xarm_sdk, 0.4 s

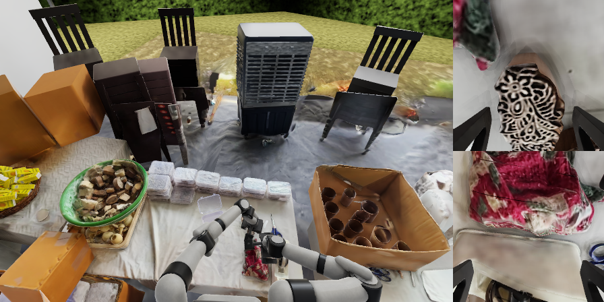R 297 -166 135, -2 2 -100, 100 3 -2, 89. L 454 -112 26, 1 -1 -100, 26 96 -1, 65. Camera -74 -3 1226, 69 3 -73, 4 -100 -1
right.set_servo_cartesian([296.8, -166.4, 134.8, -178.8, -1.4, 91.7])
right.set_gripper_position(840)
left.set_servo_cartesian([454.1, -112.3, 26.0, -179.6, 0.6, 164.7])
left.set_gripper_position(611)

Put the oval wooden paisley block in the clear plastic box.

right.set_servo_cartesian([298.4, -167.8, 134.8, -178.8, -1.4, 91.7])
left.set_servo_cartesian([453.9, -112.6, 26.3, -179.6, 0.6, 164.7])
left.set_gripper_position(557)
